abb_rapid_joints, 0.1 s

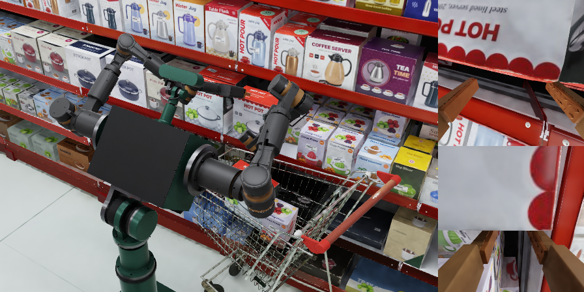R joints 59 102 -48 -93 10 81 51, 773 -148 211, 98 20 4, -5 1 100, 31. L joints -75 88 36 -100 -45 52 52, 763 40 247, 86 -24 -45, 15 96 -22, 72. Base. Head 0 30. Camera -828 -906 1237, 69 46 -56, 55 -83 0
T_ROB_R: MoveAbsJ [58.5,102.1,-48.3,-92.8,10.5,81.4,50.5], vmax, fine, tool0;
T_ROB_R: g_MoveTo 30.5;
T_ROB_L: MoveAbsJ [-75.2,88.3,35.9,-99.9,-44.7,51.5,52.1], vmax, fine, tool0;
T_ROB_L: g_MoveTo 72.0;
Set_base [0.0,0.0,0.0];
Set_head [0.0,29.9];

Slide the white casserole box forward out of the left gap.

T_ROB_R: MoveAbsJ [58.3,102.3,-48.4,-93.3,10.2,82.5,50.7], vmax, fine, tool0;
T_ROB_R: g_MoveTo 29.8;
T_ROB_L: MoveAbsJ [-75.2,88.6,35.7,-100.2,-44.4,51.8,51.5], vmax, fine, tool0;
T_ROB_L: g_MoveTo 71.5;
